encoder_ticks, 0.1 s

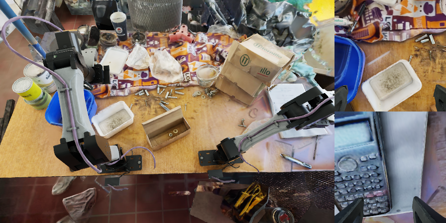R joints -74 133 116 -76 0 22, 125 -648 70, -2 6 -100, -100 10 3, 49. L joints 12 75 89 -78 6 10, 279 274 293, 45 -1 -89, 1 -100 2, 90. Camera -179 25 874, 45 -3 -89, -7 -100 0
1210,3564,3363,1182,2048,2300,49,2189,2907,3066,1158,2119,2166,90

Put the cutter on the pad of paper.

1118,3413,3171,1254,2045,2332,34,2189,2907,3066,1158,2119,2166,90
